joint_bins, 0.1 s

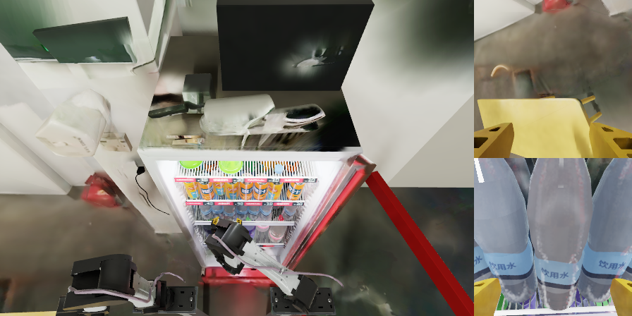R joints 58 163 56 81 58 22, 331 37 336, 97 -5 -23, -5 -100 1, 80. L joints 98 90 16 15 32 101, 47 499 442, 45 51 -73, -5 -80 -59, 54. Camera -99 -22 1448, 57 1 -82, 1 -100 -1

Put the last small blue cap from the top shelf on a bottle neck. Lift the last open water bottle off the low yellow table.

127 113 117 116 126 132 218 135 139 129 140 129 122 147
